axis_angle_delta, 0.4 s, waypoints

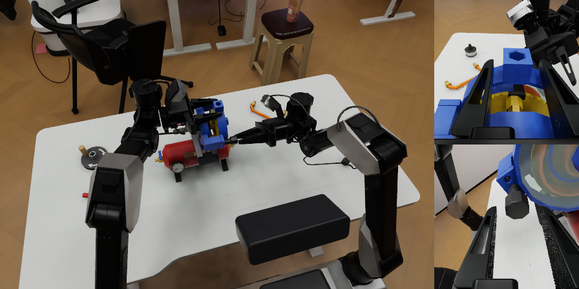R 370 -78 171, 1 100 0, 81 -1 -59, 40. L 440 -26 239, -2 -100 0, -100 2 2, 42. Camera -51 109 805, 55 -16 -82, -27 -96 0

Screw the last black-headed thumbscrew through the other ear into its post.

right position: 1.7 -3.1 0.5; rotation: -0.34 0.12 -0.93 13.5; gripper: 4.0
left position: 0.3 3.0 0.5; rotation: -0.23 -0.97 0.10 1.4; gripper: 4.2
